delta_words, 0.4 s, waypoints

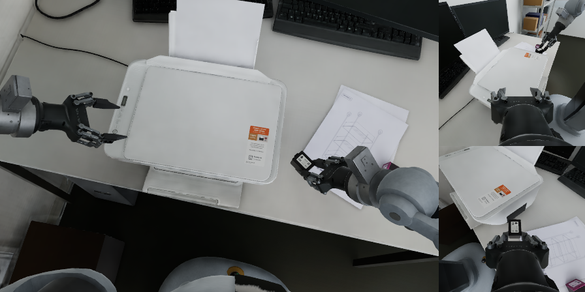R 211 867 261, -37 82 43, 76 0 65, 35. L -213 733 322, 70 68 23, 30 1 -95, 71. Camera 994, 0 94 34, 100 0 0

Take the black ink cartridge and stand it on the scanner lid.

R left 24 up 76 away 10 ccw 20 close 15 L right 153 up 4 near 14 tipnear 1 cw 16 tipleft 3 close 1
